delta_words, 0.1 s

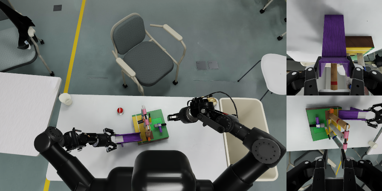R 142 977 307, -41 90 16, -90 -38 -20, 30. L -157 1238 254, 68 71 17, -24 -1 97, 53. Camera 1372, 0 91 41, 100 0 0

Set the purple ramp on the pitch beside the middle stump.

R right 0 tipaway 0 open 1 L right 0 tipaway 0 close 35
